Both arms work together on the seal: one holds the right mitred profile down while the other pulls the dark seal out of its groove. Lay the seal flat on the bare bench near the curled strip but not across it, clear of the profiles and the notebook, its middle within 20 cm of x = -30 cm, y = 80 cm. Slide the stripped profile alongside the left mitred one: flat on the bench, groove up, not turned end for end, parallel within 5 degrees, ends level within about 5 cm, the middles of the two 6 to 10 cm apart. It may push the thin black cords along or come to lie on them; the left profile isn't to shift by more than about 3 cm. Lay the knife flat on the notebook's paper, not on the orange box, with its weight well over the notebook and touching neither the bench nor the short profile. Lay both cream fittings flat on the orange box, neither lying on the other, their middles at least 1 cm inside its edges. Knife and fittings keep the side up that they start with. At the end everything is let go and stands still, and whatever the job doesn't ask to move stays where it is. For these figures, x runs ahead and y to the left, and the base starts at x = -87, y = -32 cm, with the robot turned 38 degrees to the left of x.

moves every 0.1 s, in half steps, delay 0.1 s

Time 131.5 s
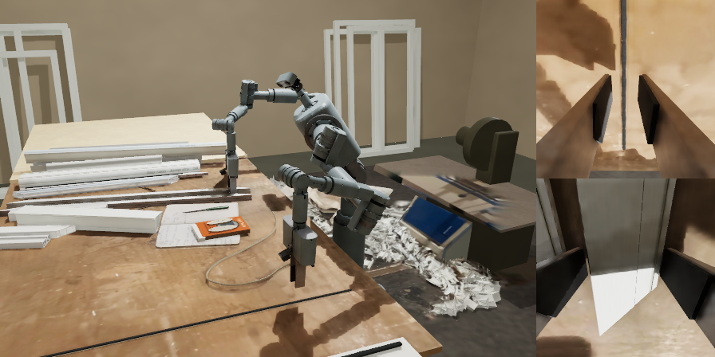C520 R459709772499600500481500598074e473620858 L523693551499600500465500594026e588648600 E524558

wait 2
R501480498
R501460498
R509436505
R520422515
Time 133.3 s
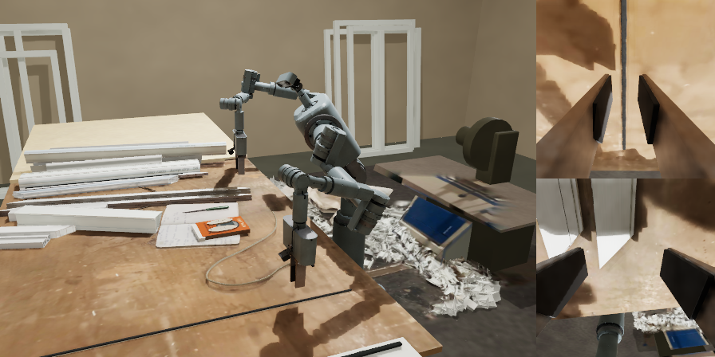C520 R468686779500600500481500598074e474608866 L523693551499600500465500594026e588648600 E524558

hold
hold
hold
hold
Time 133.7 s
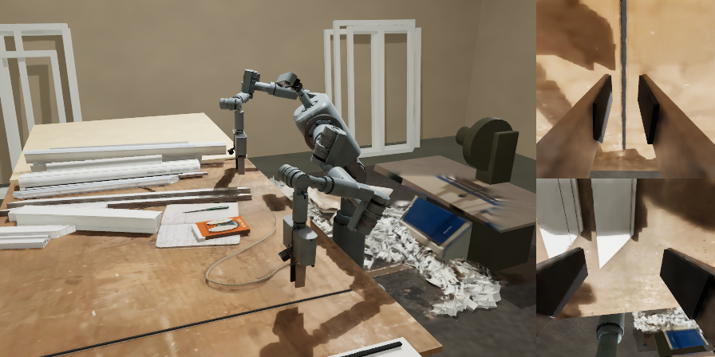C520 R468686779500600500481500598074e474608866 L523693551499600500465500594026e588648600 E524558

done
